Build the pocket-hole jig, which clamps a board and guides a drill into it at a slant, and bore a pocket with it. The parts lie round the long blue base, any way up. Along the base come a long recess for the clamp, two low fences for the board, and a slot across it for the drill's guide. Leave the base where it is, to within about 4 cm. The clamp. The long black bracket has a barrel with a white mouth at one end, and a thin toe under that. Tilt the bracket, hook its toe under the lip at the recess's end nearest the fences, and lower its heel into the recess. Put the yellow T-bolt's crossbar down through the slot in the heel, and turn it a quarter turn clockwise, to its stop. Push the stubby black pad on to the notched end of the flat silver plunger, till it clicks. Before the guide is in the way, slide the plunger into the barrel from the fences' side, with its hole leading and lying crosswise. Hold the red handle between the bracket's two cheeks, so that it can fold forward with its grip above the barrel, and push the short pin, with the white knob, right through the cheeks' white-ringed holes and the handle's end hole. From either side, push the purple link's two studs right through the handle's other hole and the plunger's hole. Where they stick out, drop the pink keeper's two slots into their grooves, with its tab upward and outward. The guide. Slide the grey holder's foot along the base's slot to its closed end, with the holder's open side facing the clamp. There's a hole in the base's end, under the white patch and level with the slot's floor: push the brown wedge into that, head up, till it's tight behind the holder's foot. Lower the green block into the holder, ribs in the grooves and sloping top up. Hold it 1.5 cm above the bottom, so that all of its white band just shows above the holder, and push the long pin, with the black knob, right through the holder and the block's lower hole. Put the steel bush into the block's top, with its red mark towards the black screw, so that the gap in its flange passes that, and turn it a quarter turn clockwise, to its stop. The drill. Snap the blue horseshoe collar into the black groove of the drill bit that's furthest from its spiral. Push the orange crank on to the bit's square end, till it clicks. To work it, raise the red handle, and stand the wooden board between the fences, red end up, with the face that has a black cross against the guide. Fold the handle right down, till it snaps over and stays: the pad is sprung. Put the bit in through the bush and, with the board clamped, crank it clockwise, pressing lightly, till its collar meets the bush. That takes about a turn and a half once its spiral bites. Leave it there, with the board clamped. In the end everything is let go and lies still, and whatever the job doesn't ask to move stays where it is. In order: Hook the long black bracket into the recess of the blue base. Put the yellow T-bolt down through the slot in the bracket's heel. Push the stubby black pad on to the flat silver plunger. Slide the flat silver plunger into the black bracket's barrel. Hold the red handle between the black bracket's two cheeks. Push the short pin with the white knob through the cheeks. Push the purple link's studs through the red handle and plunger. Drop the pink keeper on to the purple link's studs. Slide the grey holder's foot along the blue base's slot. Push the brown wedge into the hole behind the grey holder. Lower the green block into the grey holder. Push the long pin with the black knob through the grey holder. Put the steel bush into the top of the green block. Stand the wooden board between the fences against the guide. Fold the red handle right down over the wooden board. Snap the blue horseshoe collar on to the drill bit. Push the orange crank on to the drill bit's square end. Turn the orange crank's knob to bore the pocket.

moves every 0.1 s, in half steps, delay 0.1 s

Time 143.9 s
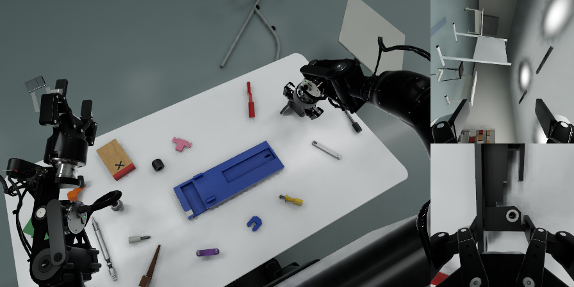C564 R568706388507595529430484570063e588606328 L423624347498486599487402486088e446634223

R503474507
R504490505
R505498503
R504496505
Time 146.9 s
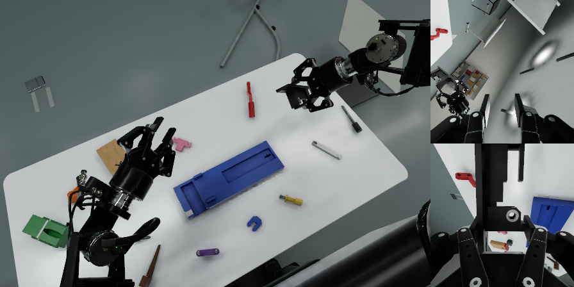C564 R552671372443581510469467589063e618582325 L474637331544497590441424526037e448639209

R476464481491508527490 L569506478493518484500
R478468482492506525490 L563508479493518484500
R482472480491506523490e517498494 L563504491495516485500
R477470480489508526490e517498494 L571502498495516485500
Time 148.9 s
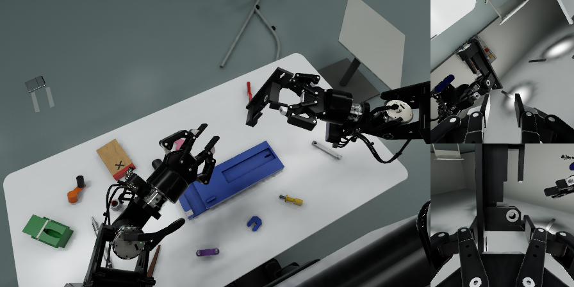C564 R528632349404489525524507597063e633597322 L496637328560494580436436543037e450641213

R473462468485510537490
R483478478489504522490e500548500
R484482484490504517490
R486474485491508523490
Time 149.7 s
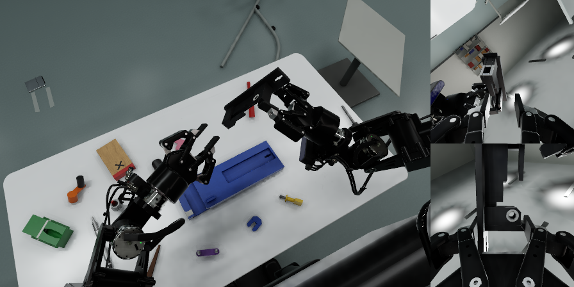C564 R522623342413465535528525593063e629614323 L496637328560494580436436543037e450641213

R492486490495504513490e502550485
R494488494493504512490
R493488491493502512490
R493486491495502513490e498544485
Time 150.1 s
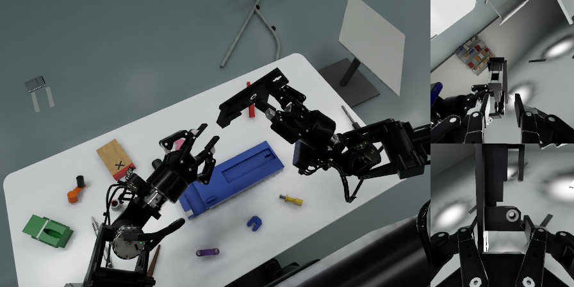C564 R520621340417460538527530591063e629621321 L496637328560494580436436543037e450641213

R495488492496502511490e502548480
R499494497497502505490
hold
hold
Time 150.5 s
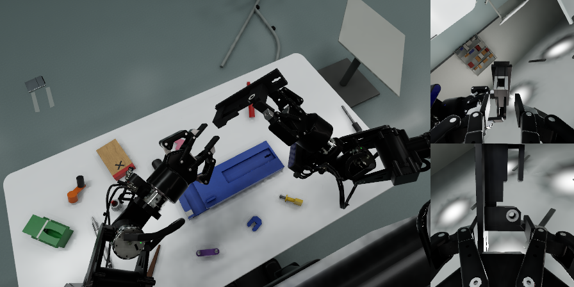C564 R520620339419457539527533591063e629626319 L496637328560494580436436543037e450641213

hold
hold
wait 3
L511500513503498499500
L520500526
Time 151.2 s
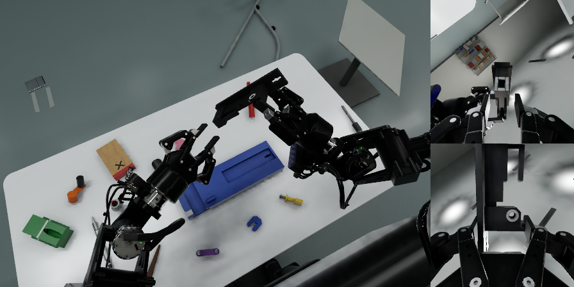C564 R520619339419457540527533590063e629626319 L496637329559493581436436542037e450641214

L523500528
L515500518
L512500514
L511500513
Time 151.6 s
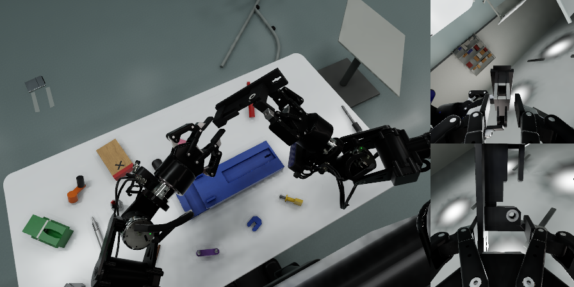C564 R520619339419457540527533590063e629626319 L500638333559493581435436542037e452643218

L511498513
L511498513
L511498513
L511498513
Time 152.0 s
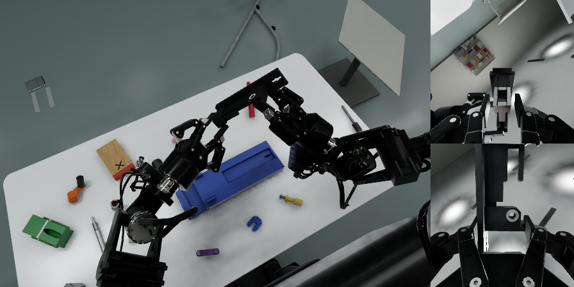C564 R520619339419457540527533590063e629626319 L502637335559493581435436542037e453644220

L507500511
L504500505
hold
hold
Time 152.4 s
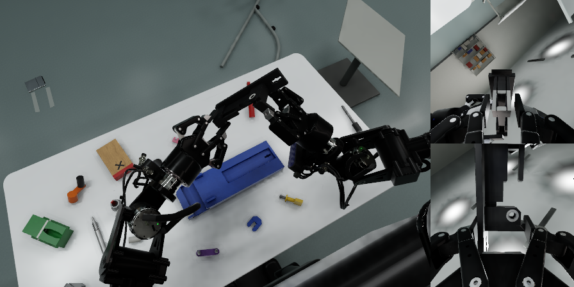C564 R520619339419457540527533590063e629626319 L502637337559493581435436542037e453644222

hold
L502500501500500500463
L502500501500500500463
L502500501500500500476
L500500500500500500477
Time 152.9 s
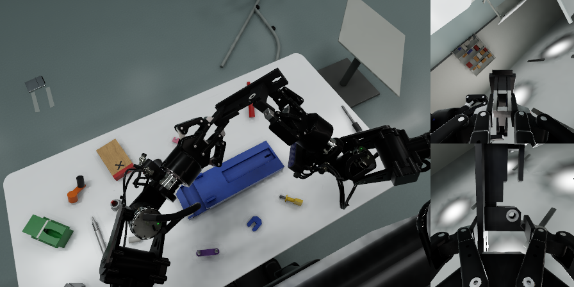C564 R520619339419457540527533590063e629626319 L502637337559493581435436542024e453644222

L500500500500500500477
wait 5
R500500500500500500514
R500500500500500500511
R500500500500500500510
hold
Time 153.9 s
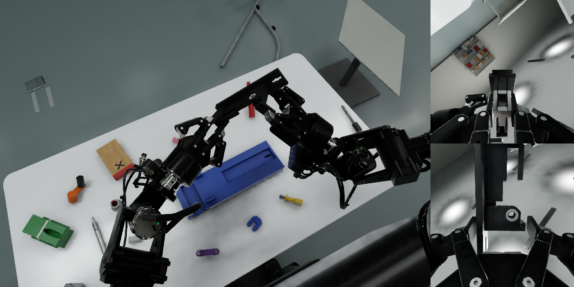C564 R520619339419457540527533590073e629626319 L503637337559493581435436542024e453644222

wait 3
R511508493
R522514490
R526518492
R515512495e524526472
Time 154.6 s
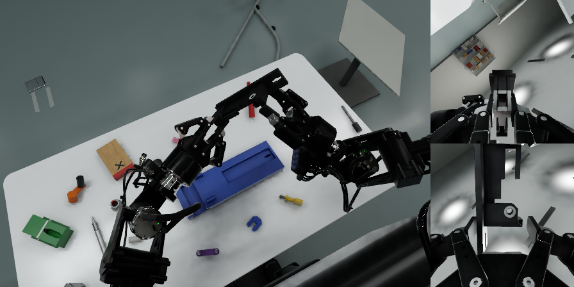C564 R523621338419456539527533591073e631628317 L503637337559493581435436542024e453644222

R512510495e524532468
R517508499
R515510495
R514508496
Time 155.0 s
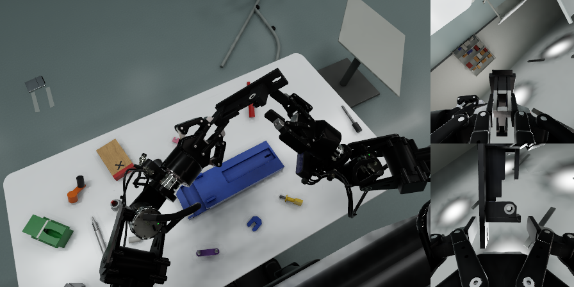C564 R525622336419457540527533590073e635631313 L503637337559493581435436542024e453644222

R512508495e519522472
R513510494e520526466
R513508498
R504504500
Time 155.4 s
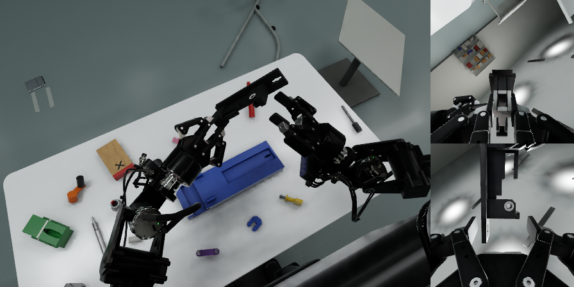C564 R528624335419457540527533590073e638633309 L503637337559493581435436542024e453644222

hold
hold
hold
R519522488499500490460
R536542475498500480460
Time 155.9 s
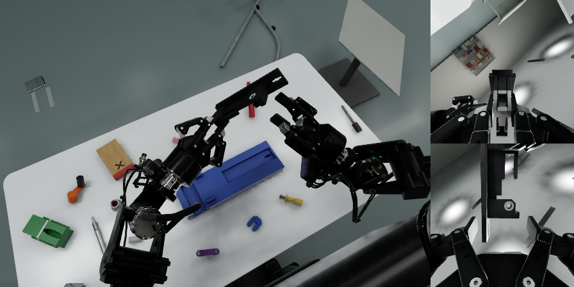C564 R529624334418458539527532591061e640633308 L503637337559493581435436542024e453644222

R534546478496500479470
R526552480497500477489e537490469 L504500498492500502490
R524564479498500476500e533496464 L506500494481502505490
R525564482497502477500 L507496492480502507490
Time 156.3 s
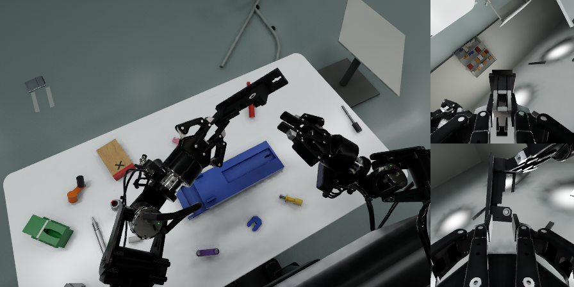C564 R535635330413472540532529590031e647629303 L503638336559499581436439547024e452643222

R523564481497500477500 L505508496480502507490
R524568479498500476500 L506522494478502506490
R523566481498500476500 L506526494477502507490
R526566480497500477500 L507528492479502508490e478468513
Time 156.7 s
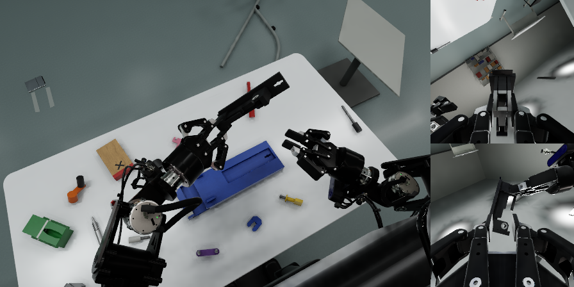C564 R539648326409487540536524590031e651627299 L504642335560515579439445557024e449639223

R528566477497498477500e519490479 L506532494477502507490e477466515
R528566480497498477500e518492478 L503534495477502507490
R528562480499498478500 L505532496480502507490
R532564477500498477500 L505538496477502507490
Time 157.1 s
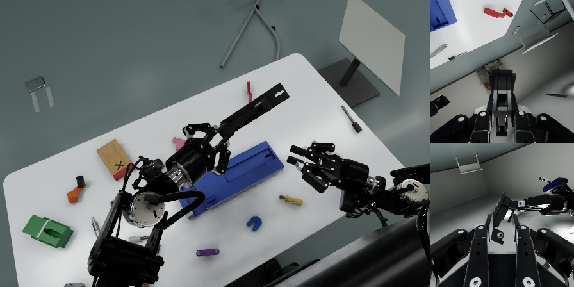C564 R544660321408501538538520591031e654625296 L506649334560530574442452566024e446634226

R532564477497500477500 L506538494477502507490e488470523
R532564477497500477500 L506536494478502506490e487466525
R534564474498498476500 L500540496477502507490
R535560476499498478500 L502538497477502507490
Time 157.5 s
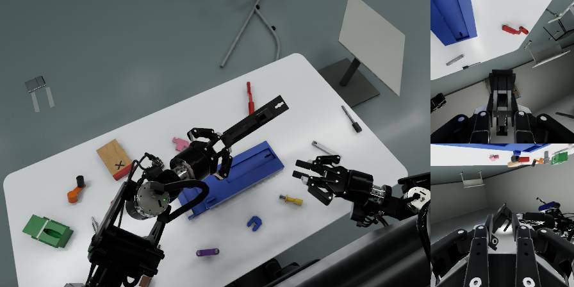C564 R550672316409516537539514591031e656623294 L507658332559545567444463574024e445629231

R536560475499498478500 L507540497477502507490
R538562471497498477500 L508542495477502507490e499472532
R537558473497498477500 L506540494478502506490e498468531
R539558474499496478500 L500542496479502508490
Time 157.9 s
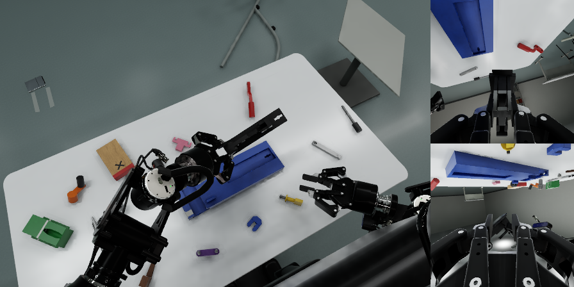C564 R557684311411530535539509591031e658621292 L509667331558558557447474581024e446626237

R541558471499496478500 L502548497477502507490
R538558471497496477500 L508546495478502506490
R530562473497496477500 L508550495476502505490e513474540
R520564477499496478500 L507556492475502506490e516468547
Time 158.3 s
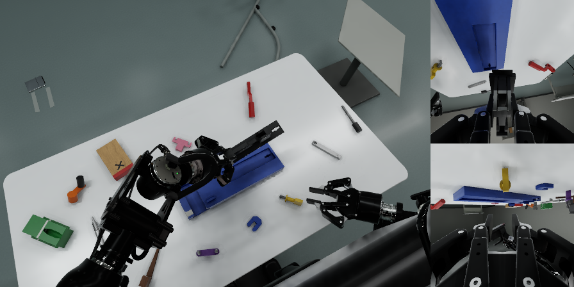C564 R563695306416544532537504593031e658621291 L510677329557568545449487585024e448623243

R514558480500496481500 L501550498479502508490
R507530488499498490500 L503542499485502505490
R502508497 L503536499489502503490
L501532498491502504490e512484523
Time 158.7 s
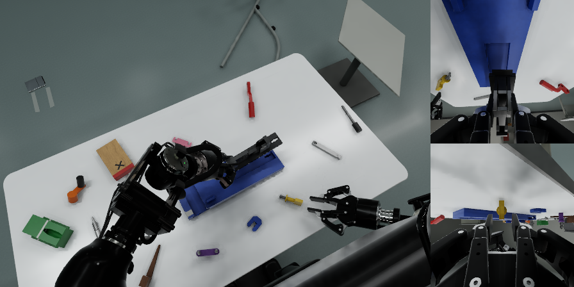C564 R565702303419551530536502593031e658623291 L511687328555575536450495587024e451620250

L501524498493500503490e510478522
L497518501495500504490
L497516501
L500514500497502501490
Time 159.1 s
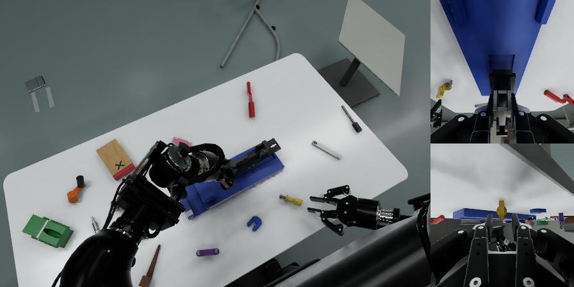C564 R565702303419551530536502593031e658623291 L511691328554577533450498587024e454618253

L501516498495502501490e510488515
L501518498e510484518
L498510503498500503490
L497506501
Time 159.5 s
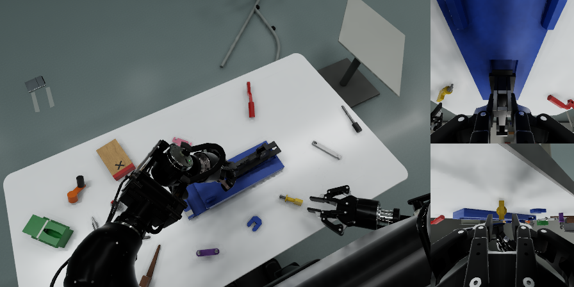C564 R565702303419551530536502593031e658623291 L511694327554579530451500587024e455617255

hold
hold
hold
L497508498
L497516498501500498490
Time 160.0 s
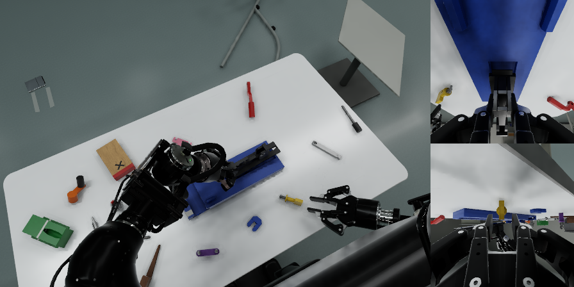C564 R565702303419551530536502593031e658623291 L511694328553579530451500587024e455617255

L498514499
L497516498
L497516498499500502490e506490510
L496516495e507486511
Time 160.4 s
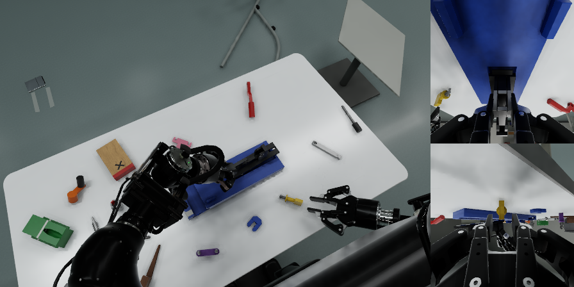C564 R565702303419551530536502593031e658623291 L511698328554578531450500587024e456618256

L491508495496502507490
L490504494495502509490
L493502496495502509490
L497502498495500509490
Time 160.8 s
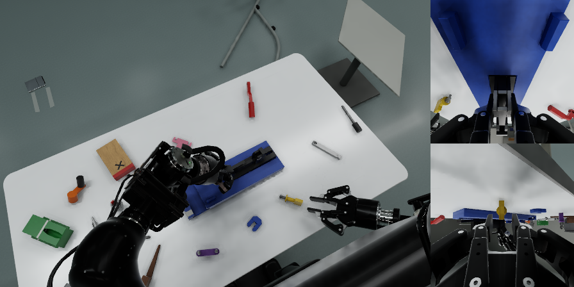C564 R565702303419551530536502593031e658623291 L509699327550582528451500587024e457615258

L500502500494500510490
L502502501496500511490e517478519
L502502501499500506490e511482513
hold
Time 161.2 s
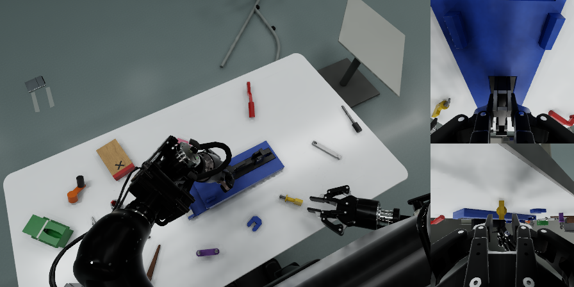C564 R565702303419551530536502593031e658623291 L509699327545585526451500587024e459613260

hold
hold
L499502497499502502514
L499502497500502500509
L500500500500500500507
